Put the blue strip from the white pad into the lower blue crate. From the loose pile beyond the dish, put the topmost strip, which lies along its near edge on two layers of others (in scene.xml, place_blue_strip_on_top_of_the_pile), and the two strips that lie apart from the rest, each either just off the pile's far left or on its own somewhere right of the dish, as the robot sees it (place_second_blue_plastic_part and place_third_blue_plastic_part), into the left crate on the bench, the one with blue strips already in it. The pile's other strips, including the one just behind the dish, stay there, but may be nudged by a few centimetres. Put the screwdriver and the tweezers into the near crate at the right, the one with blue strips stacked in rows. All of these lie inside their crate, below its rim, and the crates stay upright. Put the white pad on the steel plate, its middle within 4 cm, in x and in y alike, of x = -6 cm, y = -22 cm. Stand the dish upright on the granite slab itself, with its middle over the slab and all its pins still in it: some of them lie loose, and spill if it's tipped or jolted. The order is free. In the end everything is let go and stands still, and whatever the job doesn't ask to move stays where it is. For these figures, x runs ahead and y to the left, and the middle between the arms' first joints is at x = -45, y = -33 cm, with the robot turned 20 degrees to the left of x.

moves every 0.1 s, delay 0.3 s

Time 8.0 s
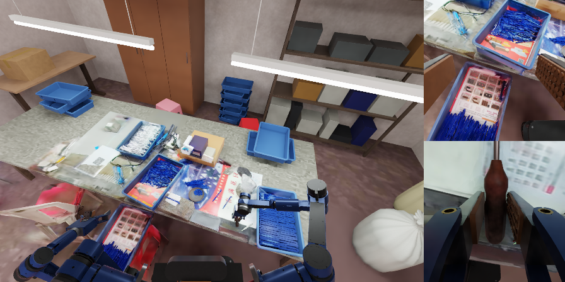C545 R554819378500600501600500495022 L363742356506564577599489501075

R500486500
R500488501
R500487501
R499486501
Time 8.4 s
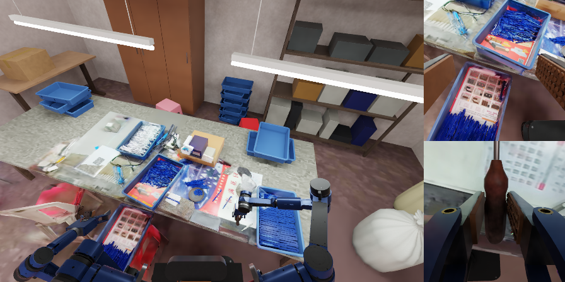C545 R554814378500600501600500495022 L363742356506564577599489501075

R499486501
R500488500
R500494500
hold
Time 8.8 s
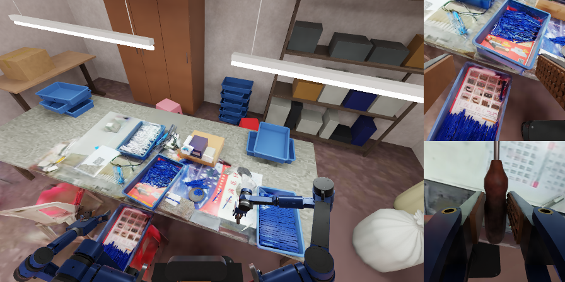C545 R553808378500600501600500495022 L363742356506564577599489501075

hold
hold
R505499501
R518497502500502500490
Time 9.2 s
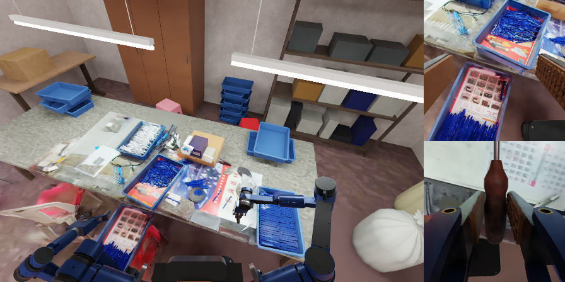C545 R553806378500600501600500495022 L363742356506564577599489501075

R534494501499505500490
R548491500499507500490
R558488497500508500490
R562486493500508499490
R561485488500509499490
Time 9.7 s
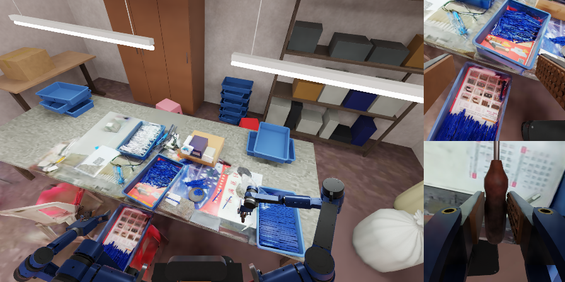C545 R564804379500600500599500490022 L363742356506564577599489501075

R557486485500509500490
R551486483501508500490
R543487483501507500490
R531491486500506500490
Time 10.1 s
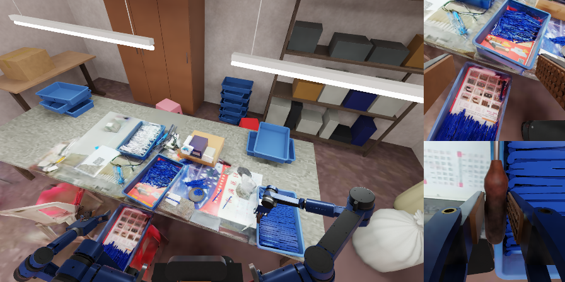C545 R589798375500600500598500478022 L363742356506564577599489501075

R518495492500504500490
R507498497
hold
hold
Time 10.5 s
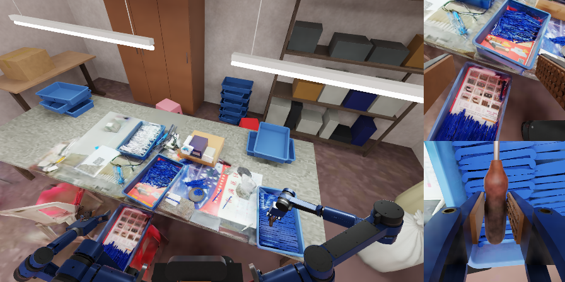C545 R605793369500600501595500469022 L363742356506564577599489501075

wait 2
R500506500
R500512499
R499514498
R499514499
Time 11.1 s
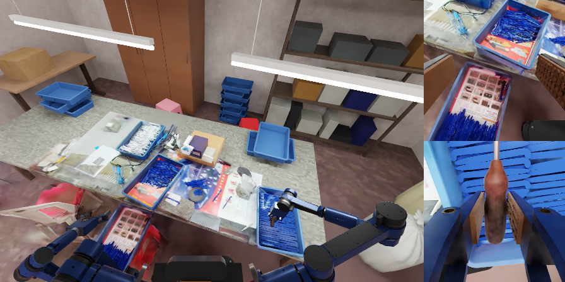C545 R606793368500600501595500468022 L363742356506564577599489501075

R500514499
R500514499
R500508499
R500508500
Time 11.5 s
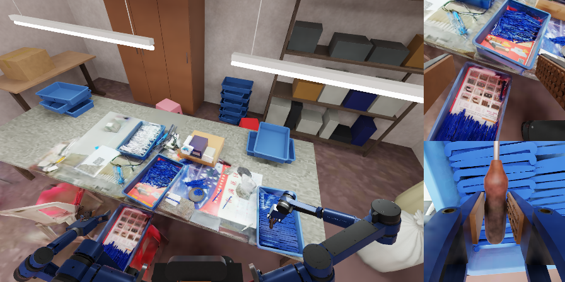C545 R606799368500600500595501469022 L363742356506564577599489501075

R500512500
R500514499
R500514499
R500513499
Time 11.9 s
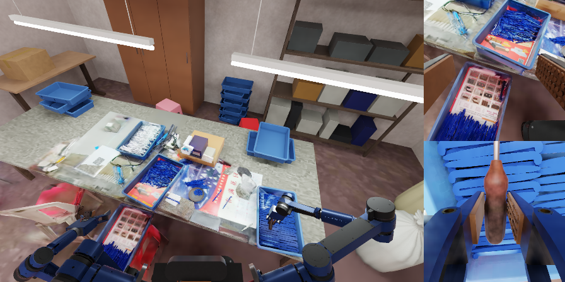C545 R606803368500600500595501469022 L363742356506564577599489501075

R499512499
R499509499
R500506499
R500505500
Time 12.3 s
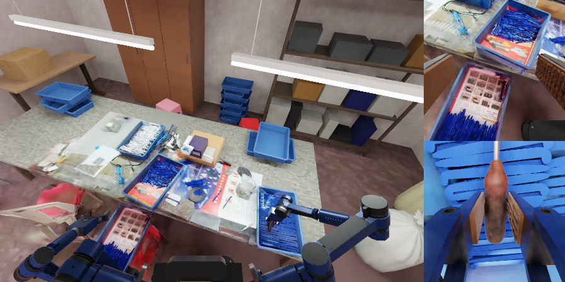C545 R606809368500600500595500469022 L363742356506564577599489501075

R500503500500500500514
R500501500500500500514
R500500500500500500512
hold
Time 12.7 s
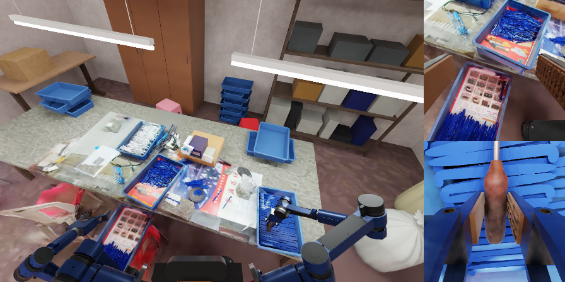C545 R605812367500600500595500469022 L363742356506564577599489501075

hold
hold
hold
R500494500500500500512
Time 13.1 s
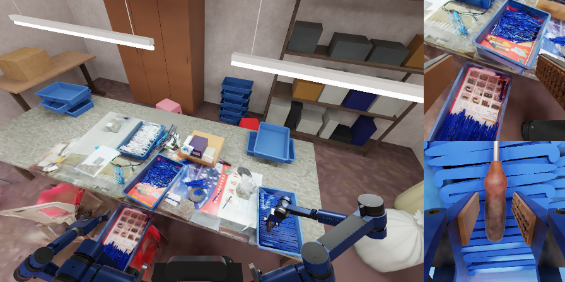C545 R605812367500600500595500469034 L363742356506564577599489501075

R500488500500500500512
R499487501500500500509
R500487501500500500514
R500486500501500500512
R500486500501500500508
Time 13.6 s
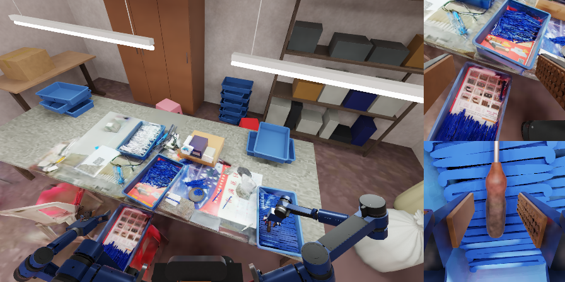C545 R605809368500600500595500469044 L363742356506564577599489501075

R500492501
R500498501
hold
hold
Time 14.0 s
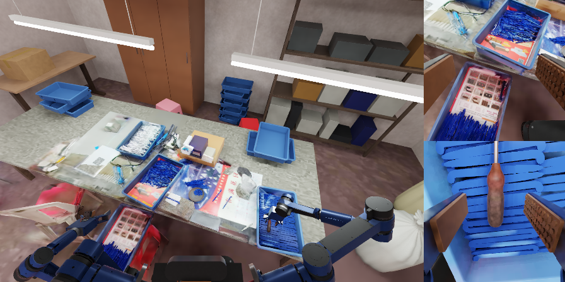C545 R605804368500600501595500469056 L363742356506564577599489501075

R498500500499501500500
R491499501499505501500
R481498503499510502500
R473498503499514503500
R467496503498517503500
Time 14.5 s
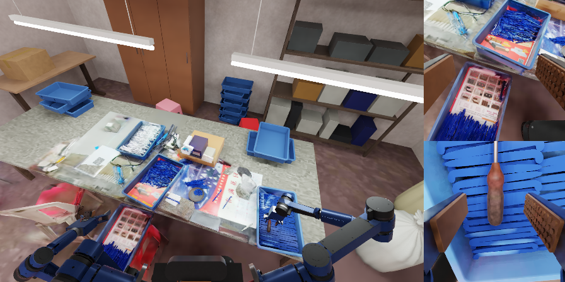C545 R605803368500600500594500467056 L363742356506564577599489501075

R463495502497519503500
R460494502497520504500
R460493500497520503500
R463493499496519502500
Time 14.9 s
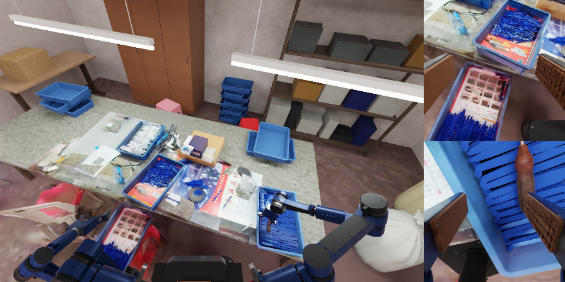C545 R593802368495600498584503445056 L363742356506564577599489501075

R466493498496516502500
R472494498497514501500
R478495498498511501500
R488497499499505501500
